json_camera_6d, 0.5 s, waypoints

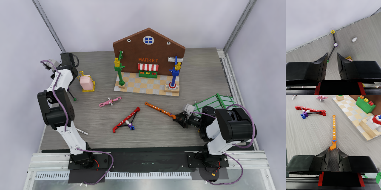R 188 130 1015, -83 -26 49, 48 -77 42, 24. L -459 -68 1039, -68 11 73, 38 -79 48, 32. Camera 966, -2 -50 -87
{"right": {"position": [0.188, 0.130, 1.015], "rotation": [-0.271, -0.583, -0.766, 0.482, -0.771, 0.416], "gripper": 0.024}, "left": {"position": [-0.459, -0.068, 1.039], "rotation": [-0.627, -0.603, -0.493, 0.381, -0.790, 0.480], "gripper": 0.032}}

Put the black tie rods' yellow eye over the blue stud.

{"right": {"position": [0.188, 0.130, 1.015], "rotation": [-0.271, -0.582, -0.767, 0.481, -0.772, 0.416], "gripper": 0.000}, "left": {"position": [-0.492, -0.078, 1.077], "rotation": [-0.593, -0.501, -0.630, 0.196, -0.849, 0.490], "gripper": 0.033}}
